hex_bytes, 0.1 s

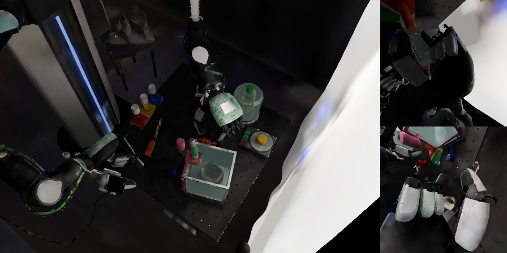R -148 777 299, 37 92 -9, -26 1 -97, 37, tips 41 105 69, 45 42 75, 24 75 5, 38 75 -8, 53 71 -22. L 55 832 441, -50 71 -50, 70 -1 -71, 30, tips 22 -101 76, 22 -44 77, 16 -73 12, 32 -74 0, 49 -73 -10. Camera 902, 0 87 50, 100 0 0

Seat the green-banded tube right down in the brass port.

7F382C7CD8008008008DA8008008008008008008008008008008008008008008008038047F8800800800B73800800800800800800800800800800800800800800800
